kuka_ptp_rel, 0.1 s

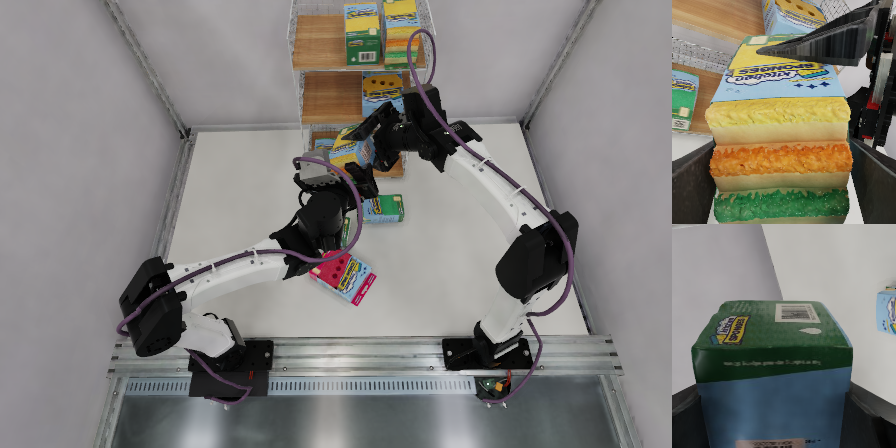R joints 26 100 97 -32 -21 71, 398 -7 299, 53 66 -54, -29 -46 -84, 63. L joints -58 80 56 26 -48 -25, 325 12 312, 99 -16 1, -15 -88 45, 85. Camera -158 15 939, 49 3 -87, 0 -100 -4

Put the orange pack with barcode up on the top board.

R: GRIP(23.2)
L: PTP_REL {A1 0.07, A2 -0.02, A3 0.01, A4 -0.01, A5 0.10, A6 0.00}
L: GRIP(85.9)
